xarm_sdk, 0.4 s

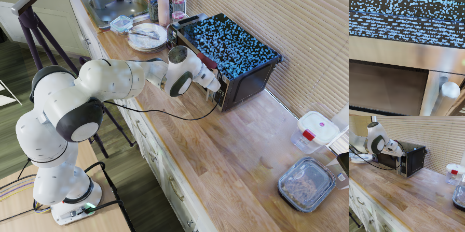R 707 76 183, 57 11 -81, 18 -98 -1, 44. Camera 178 -485 983, 30 49 -82, 85 -53 0
arm.set_servo_cartesian([707.4, 76.2, 182.7, -179.6, -35.4, 10.0])
arm.set_gripper_position(443)

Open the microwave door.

arm.set_servo_cartesian([718.0, 78.0, 179.4, -179.7, -35.2, 10.1])
arm.set_gripper_position(440)
